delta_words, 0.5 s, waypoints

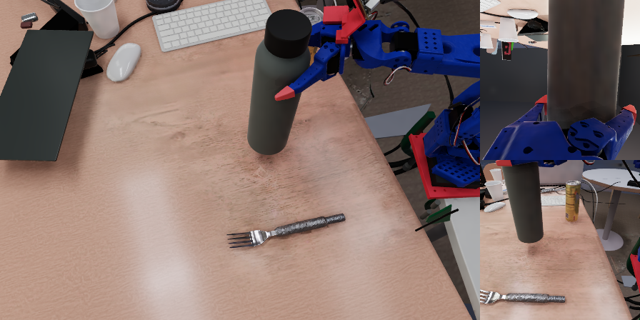R 55 367 352, -96 20 17, -18 0 -98, 79. Camera 605, 0 89 45, 100 0 0

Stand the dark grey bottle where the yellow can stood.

R right 57 down 6 away 66 cw 15 close 41
